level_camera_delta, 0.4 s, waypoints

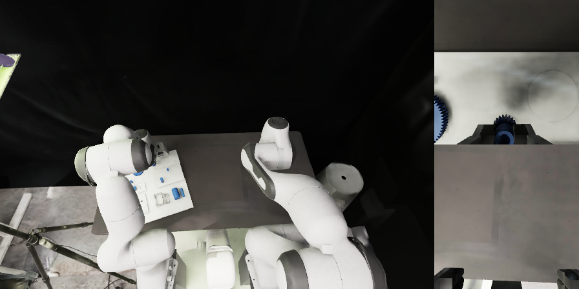R 213 897 522, 1 100 1, 100 -1 8, 78. L -356 1160 676, 0 100 2, 94 0 34, 14. Camera 1208, 1 82 57, 100 -1 0

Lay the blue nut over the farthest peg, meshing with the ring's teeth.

L416478507498500499495
